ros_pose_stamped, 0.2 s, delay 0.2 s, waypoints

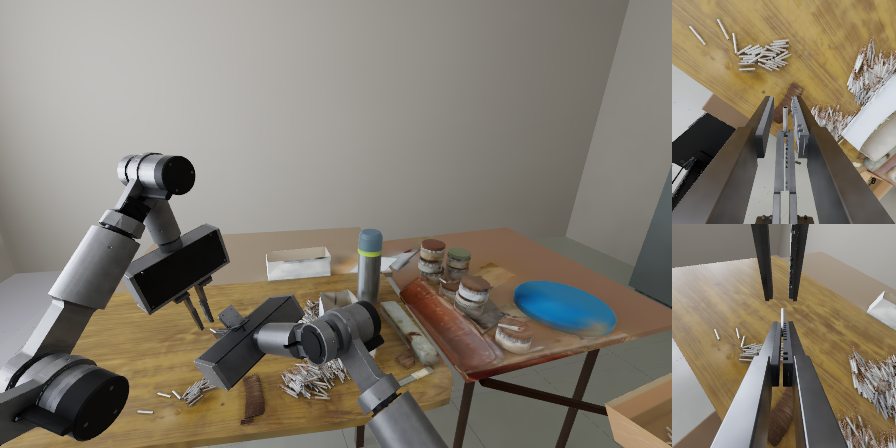R 631 218 176, 61 64 -46, 78 -59 22, 2. L 652 255 191, 17 -12 -98, 78 -59 21, 15. Base. Camera 128 1 581, 94 0 -34, 0 -100 1
right_pose: {position: {x: 0.6308, y: 0.2176, z: 0.1759}, orientation: {x: -0.738, y: -0.431, z: -0.499, w: 0.143}}
right_gripper: {position: 0.0025}
left_pose: {position: {x: 0.6524, y: 0.2548, z: 0.1906}, orientation: {x: 0.890, y: 0.443, z: 0.050, w: 0.095}}
left_gripper: {position: 0.0151}
base: {forward: 0.0000, left: 0.0000, turn_left: 0.000}

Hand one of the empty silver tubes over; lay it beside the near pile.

right_pose: {position: {x: 0.6668, y: 0.1914, z: 0.1281}, orientation: {x: -0.779, y: -0.369, z: -0.484, w: 0.153}}
right_gripper: {position: 0.0000}
left_pose: {position: {x: 0.6524, y: 0.2548, z: 0.1907}, orientation: {x: 0.888, y: 0.447, z: 0.049, w: 0.097}}
left_gripper: {position: 0.0144}
base: {forward: 0.0000, left: 0.0000, turn_left: 0.002}
